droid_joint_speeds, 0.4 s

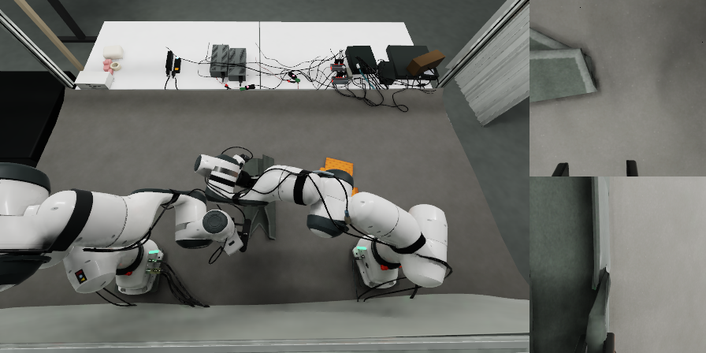R joints 68 67 -4 -49 -14 75 66, 313 -12 70, 0 -70 -72, 2 -72 70, 12. L joints -58 0 -22 -156 2 156 18, 67 128 83, 0 0 -100, -98 17 0, 39. Camera -63 -5 1060, 39 -2 -92, -2 -100 2

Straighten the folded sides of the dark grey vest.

[0.00, 0.01, -0.01, 0.02, 0.01, 0.00, -0.01, 1.00, 0.00, 0.00, 0.00, 0.00, 0.00, 0.00, 0.00, 0.55]
